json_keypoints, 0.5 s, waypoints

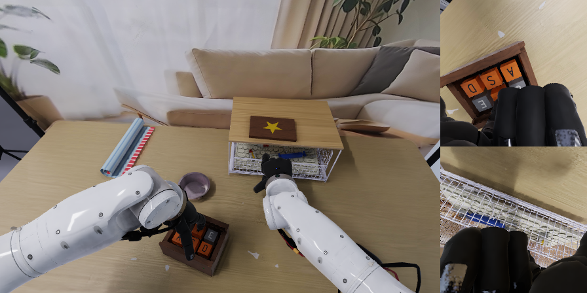R 581 -191 71, 35 17 -92, -90 35 -28, 98, tips -45 -84 211, -28 -215 210, -20 -127 106, -7 -125 94, 13 -116 90. L 355 85 105, -55 0 -84, 83 -10 -54, 92, tips -61 96 206, -43 219 207, -19 130 106, -5 129 94, 12 123 88. Camera 93 -24 719, 70 1 -72, 1 -100 -1
{"right": {"points": [539.3, -212.2, 181.2, 634.3, -211.8, 87.1, 528.5, -171.0, 54.5], "thumb": [-44.9, -84.3, 211.2], "index": [-28.3, -214.9, 209.9], "middle": [-20.3, -127.4, 106.3], "ring": [-6.7, -125.3, 94.4], "little": [13.5, -116.0, 89.8]}, "left": {"points": [420.4, 85.5, 205.7, 401.5, 79.7, 74.8, 308.3, 91.2, 135.5], "thumb": [-60.8, 96.1, 205.5], "index": [-42.7, 218.8, 206.6], "middle": [-19.2, 130.0, 105.5], "ring": [-4.6, 128.6, 94.2], "little": [12.0, 122.7, 87.7]}}

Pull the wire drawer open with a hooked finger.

{"right": {"points": [481.5, -207.2, 181.5, 576.4, -206.9, 87.4, 470.6, -166.1, 54.8]}, "left": {"points": [418.5, 87.7, 200.2, 398.7, 83.1, 69.3, 305.8, 93.8, 130.9], "index": [-43.1, 219.2, 206.4]}}
